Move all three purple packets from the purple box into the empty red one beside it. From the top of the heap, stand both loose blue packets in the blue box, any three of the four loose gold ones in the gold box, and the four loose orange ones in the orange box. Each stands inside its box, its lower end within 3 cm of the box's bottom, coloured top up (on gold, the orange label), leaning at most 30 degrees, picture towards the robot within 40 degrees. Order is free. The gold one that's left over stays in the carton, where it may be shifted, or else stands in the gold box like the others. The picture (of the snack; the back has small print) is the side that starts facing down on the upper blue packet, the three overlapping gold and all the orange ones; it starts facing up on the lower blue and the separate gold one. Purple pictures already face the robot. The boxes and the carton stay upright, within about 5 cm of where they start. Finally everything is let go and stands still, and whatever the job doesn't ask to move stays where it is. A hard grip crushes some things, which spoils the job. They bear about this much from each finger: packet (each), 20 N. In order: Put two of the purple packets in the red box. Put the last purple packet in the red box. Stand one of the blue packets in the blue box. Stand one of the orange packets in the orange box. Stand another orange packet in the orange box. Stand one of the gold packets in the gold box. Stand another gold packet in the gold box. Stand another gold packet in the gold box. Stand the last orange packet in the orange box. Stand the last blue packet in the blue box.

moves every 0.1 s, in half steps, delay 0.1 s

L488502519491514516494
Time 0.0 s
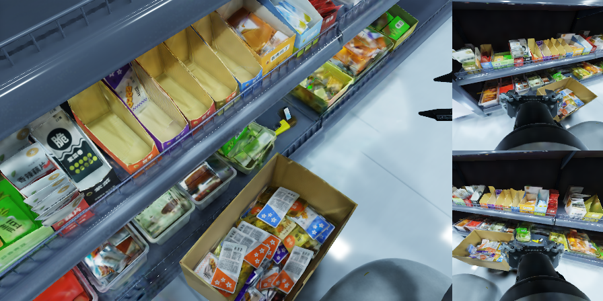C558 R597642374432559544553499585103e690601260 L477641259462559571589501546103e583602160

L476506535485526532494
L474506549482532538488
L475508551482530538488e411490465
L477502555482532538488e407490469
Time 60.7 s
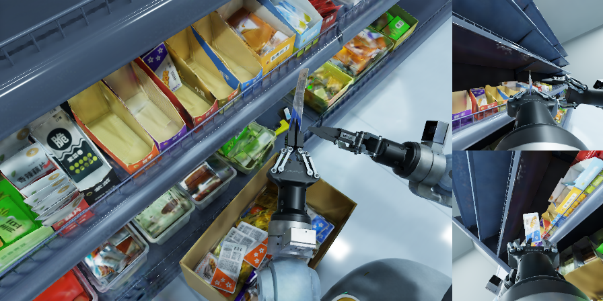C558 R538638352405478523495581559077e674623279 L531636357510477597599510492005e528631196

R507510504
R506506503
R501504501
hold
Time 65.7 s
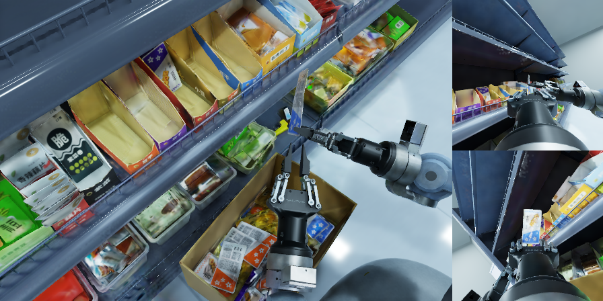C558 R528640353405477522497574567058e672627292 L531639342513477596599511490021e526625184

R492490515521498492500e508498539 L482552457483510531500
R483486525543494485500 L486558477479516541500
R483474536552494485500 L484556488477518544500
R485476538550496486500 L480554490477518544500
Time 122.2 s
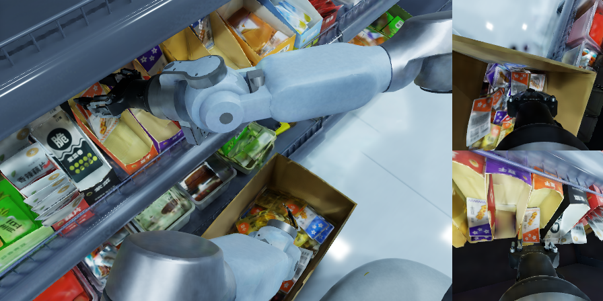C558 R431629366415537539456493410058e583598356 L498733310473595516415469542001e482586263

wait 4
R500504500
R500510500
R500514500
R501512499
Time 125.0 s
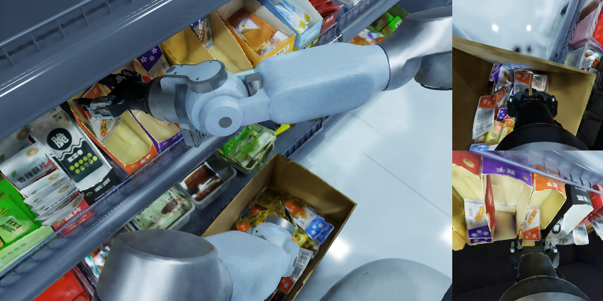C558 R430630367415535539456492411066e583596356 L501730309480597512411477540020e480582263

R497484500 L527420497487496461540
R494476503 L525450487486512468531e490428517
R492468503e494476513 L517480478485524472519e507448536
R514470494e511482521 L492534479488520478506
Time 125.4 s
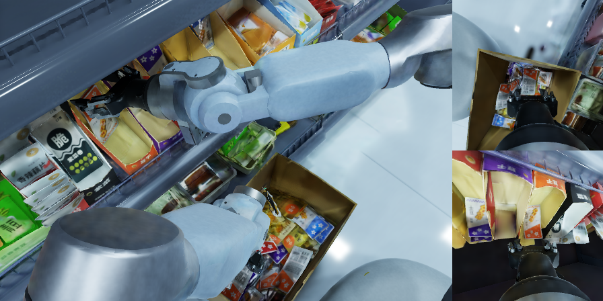C558 R430629367415536539456492411074e583595357 L508718307507600502410506543068e475569262

R536472484 L467574492491506481500
R564480466 L469560493494500492500
R580486448 L481526497
R591486439
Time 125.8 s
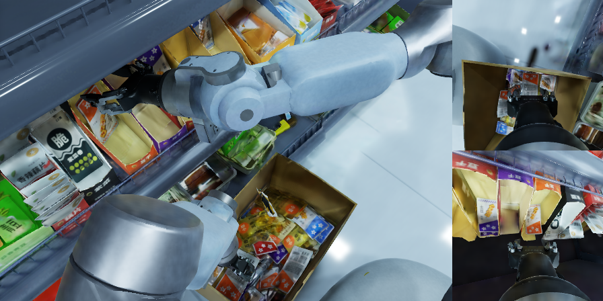C558 R439624365416535541454493411074e589594362 L505726305518598496414518548072e478573266

R592484438
R592478438
R593474439 Le495506490
R593470439 Le497508489
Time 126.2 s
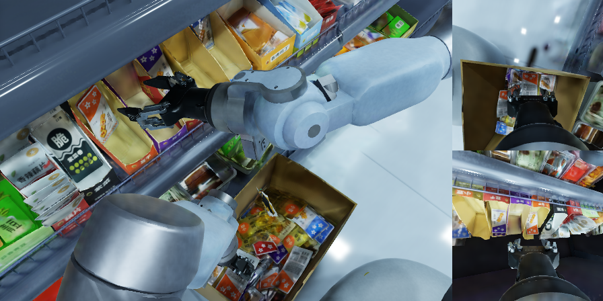C558 R458621355416535541454493411074e601597366 L505726305518598496414518548072e478573266

R594472442
R555480461
R517492481
R501498496
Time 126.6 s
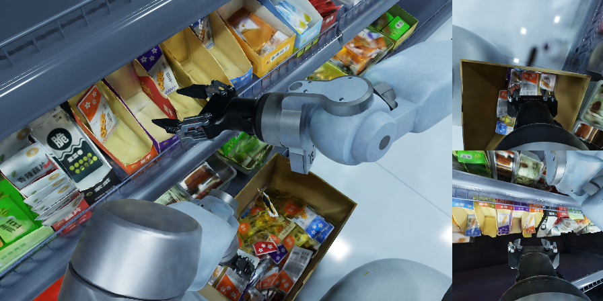C558 R472617347415535539456492411074e610599368 L505727306518598496414518548072e478574266

hold
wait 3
L501504499
L501508499501502499500
L501512499
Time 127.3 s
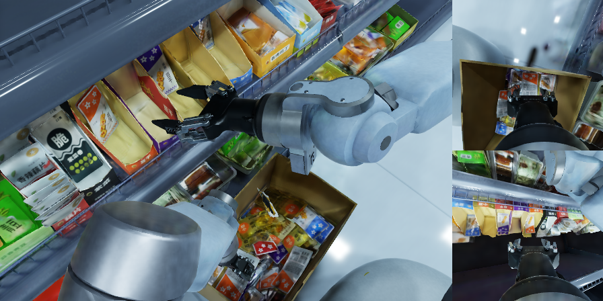C558 R472617347415535539456492411074e610599368 L505727305518598496414518548072e478574265

L500512497500504500500
L503514497
L506512500
L504512498
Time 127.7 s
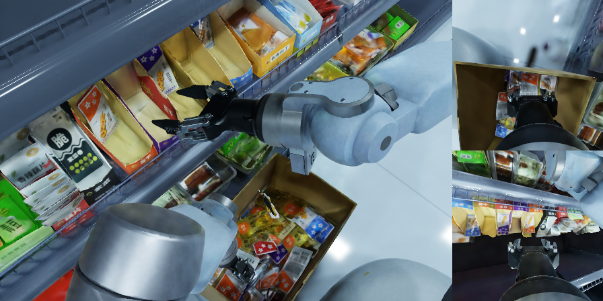C558 R472617347415535539456492411074e610599368 L505729305518598496415518550072e479576266

L503512500501502499500
L503512500e501518490
L503514500e501518490
L506512500
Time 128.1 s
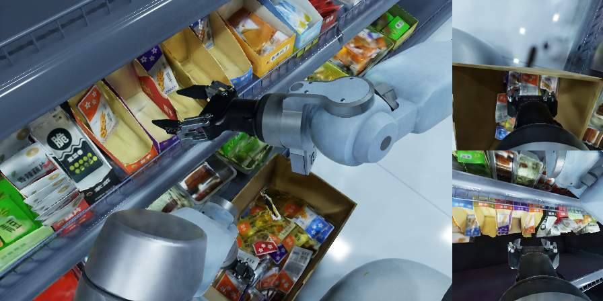C558 R472617347415535539456492411074e610599368 L506732304519598496416518551072e479578265

L503512500
L504512501
L506512503
L506512503
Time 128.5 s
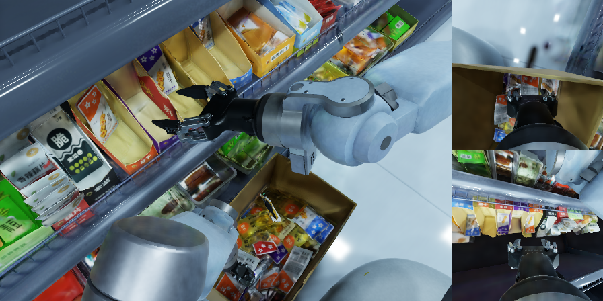C558 R472617347415535539456492411074e610599368 L506734304519598496415518550072e480581265

L504512504
L506512503
L506512503e502518491
L500500500
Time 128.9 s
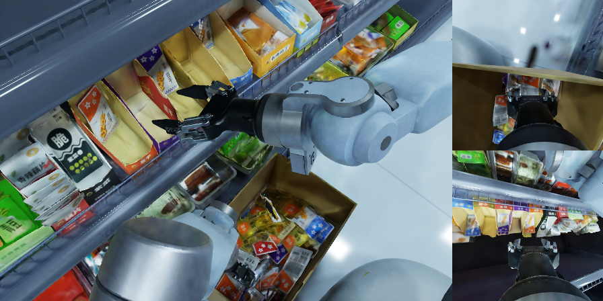C558 R472617347415535539456492411074e610599368 L506736304519598496416518550072e481583265

L500500500
hold
hold
L501500501
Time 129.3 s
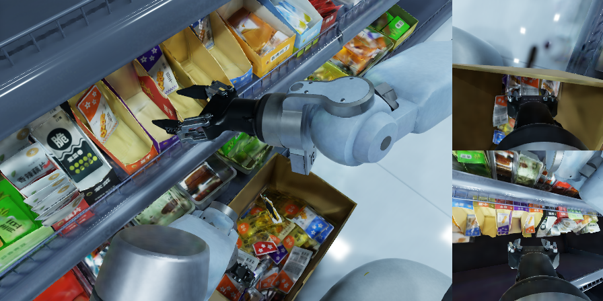C558 R472617347415535539456492411074e610599368 L506736304519598496416518550072e480583263

L501498501
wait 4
L501498501499500501494
L500500500499500501494
L500500500500500500488
L500500500500500500488
L501500499499500499488
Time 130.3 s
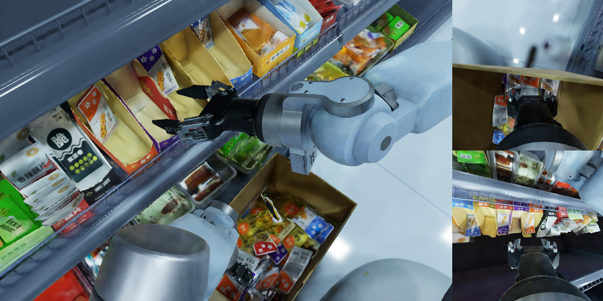C558 R472617347415535539456492411074e610599368 L505736304518598496415517550063e480583263

L503500497499500499492
L506502497499500499495
L504502498500500500495
L503502497500500500495
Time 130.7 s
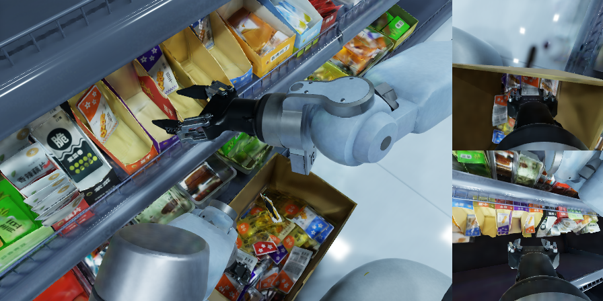C558 R472617347415535539456492411074e610599368 L505736304518598496415518550057e480583264

L503500497500500500505
L503500497
L503500497
L503500497
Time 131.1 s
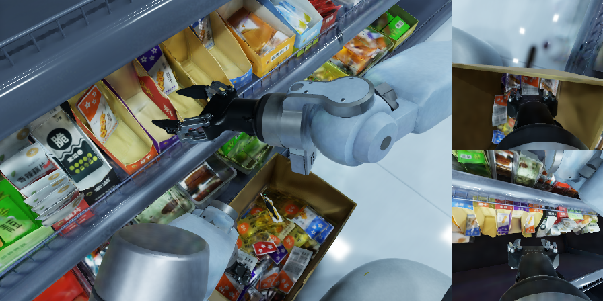C558 R472617347415535539456492411074e613598368 L505736304518598496415517550057e480583263

L503500497
L503500497
L503500497
L503500497
R534506490489484509500 L503484497
R567512477477466519500 L503466497
R593520481477462522500 L496444502
R591516469480460525500 L486432509
R591520469486458525500 L491416510501496501500
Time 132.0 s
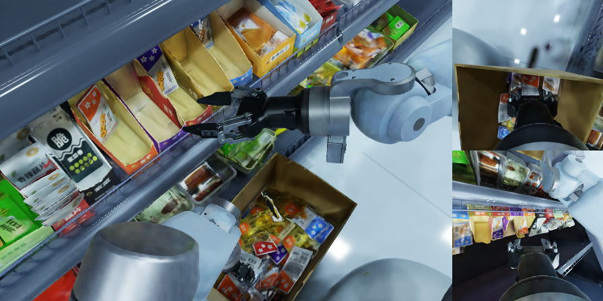C558 R484619342404525514480475405074e637594372 L507729303519598495416519550057e477578261

R592526476488458525500 L495406509503494500500
R591528480493458523500 L509420511504474496500
R591530483497456521500e568478481 L520442510507454493500e474468449
R587528485502456518500e546488485 L527456506504448490500e478480450
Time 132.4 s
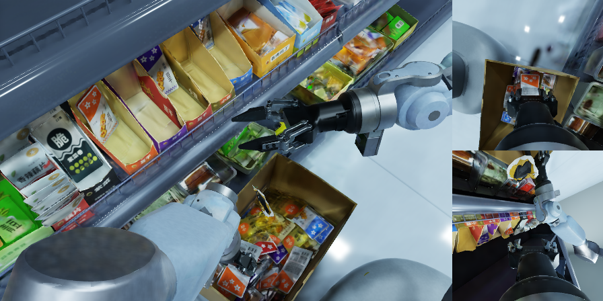C558 R503621334402506480517467407074e659586370 L508714304521598499410520538057e472567255

R583528492505456518500 L523458505501450490500
R579524491508454515500 L520456510498450487500
R577526492509454514500 L522454512498450485500
R575522492512454511500 L520454513496450483500e490482464
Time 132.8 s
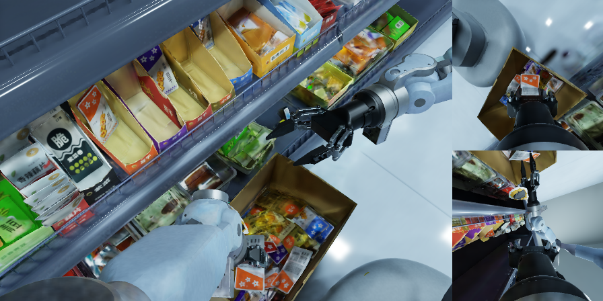C558 R521625329415495447553475419074e664585369 L514705305529596508404528502057e468565244

R570522491512452508500 L518452513494450483500e492478471
R538512500507472504500e487516499 L509450517491452483500
R505506510503494500500e498514493 L508450518492454482500
L507448520491454481500
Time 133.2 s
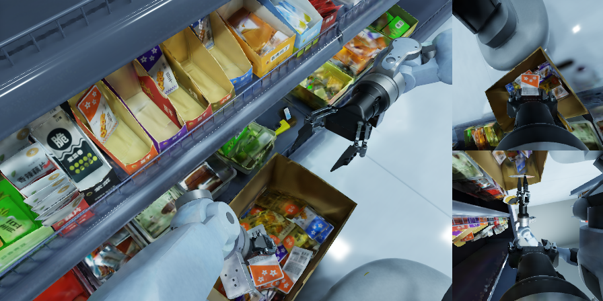C558 R532628327432495427572482433074e661586369 L519696307538592514415540467057e466563237

L507448520489454479500
L502446521488456478500
L501448520488456478500
L498448520486456477500
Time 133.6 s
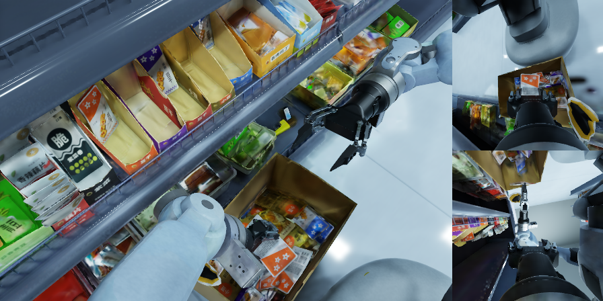C558 R532628327432495427572482434074e661587369 L522686310548586519439548438057e465561231

L499448518486458474500
L497448521486460474500
L494448519487460472500
L492448517487460472500
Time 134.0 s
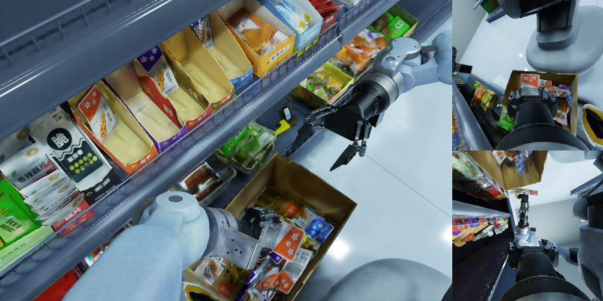C558 R532628327432495427573482434074e661587369 L525675313558577526471549418057e465559226

Re505508494 L492450515486460471500
Re507510493 L495450514486462468500
L495450512486464465500
L493454510486466465500e505516459
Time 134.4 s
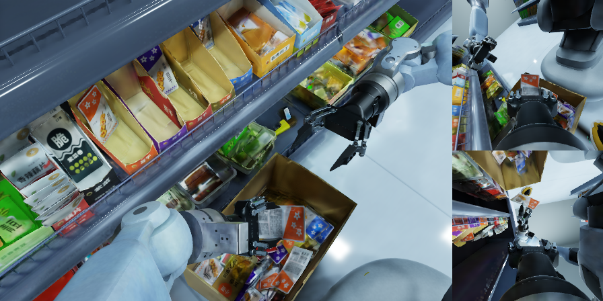C558 R532628327432495427573482434074e662588368 L526665316567565536507542410057e465558220

L493456510487466464500e505520456
L495456509487468461500
L496458504485470460500
L495458506485472460500
